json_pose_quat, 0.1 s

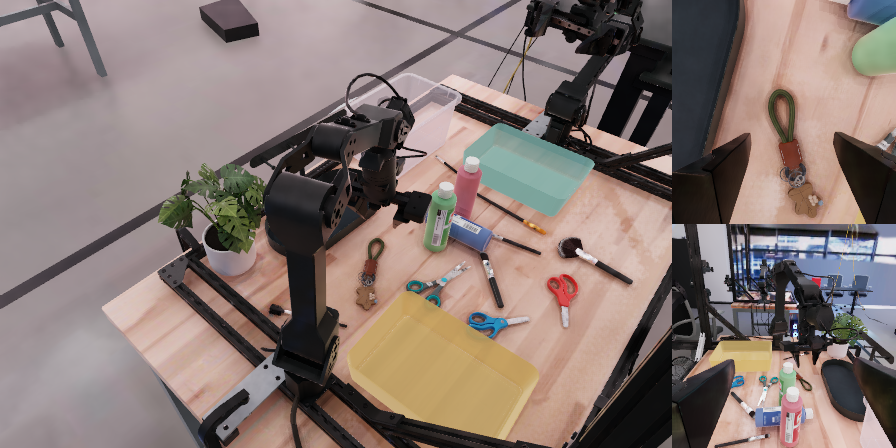R 6 -237 349, 3 100 -6, 100 -3 5, 80. L 101 154 100, 5 -18 -98, -96 -29 0, 58. Camera -280 684 742, 48 -51 -71, -74 -68 -1
{"right": {"position": [0.006, -0.237, 0.349], "rotation": [0.464, -0.511, -0.521, -0.502], "gripper": 0.080}, "left": {"position": [0.101, 0.154, 0.100], "rotation": [0.055, 0.801, -0.592, 0.075], "gripper": 0.058}}

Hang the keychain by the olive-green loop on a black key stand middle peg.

{"right": {"rotation": [0.464, -0.511, -0.522, -0.502]}, "left": {"position": [0.113, 0.142, 0.075], "rotation": [0.028, 0.813, -0.581, 0.038], "gripper": 0.057}}
